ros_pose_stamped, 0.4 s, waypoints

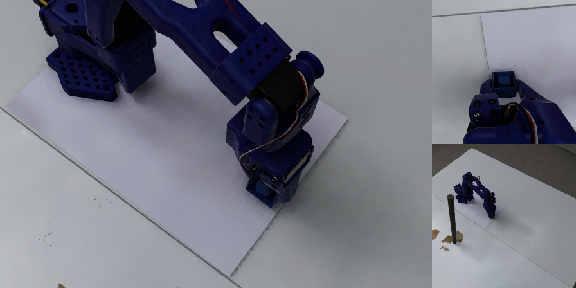R 214 -2 25, -2 -1 -100, -100 -1 2, 31. Camera 321 -194 531, -30 34 -89, 74 67 0
pose: {position: {x: 0.2143, y: -0.0016, z: 0.0254}, orientation: {x: 0.709, y: -0.705, z: -0.006, w: 0.011}}
gripper: {position: 0.0305}

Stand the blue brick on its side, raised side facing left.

pose: {position: {x: 0.2056, y: -0.0008, z: 0.0226}, orientation: {x: 0.709, y: -0.705, z: -0.015, w: 0.020}}
gripper: {position: 0.0570}
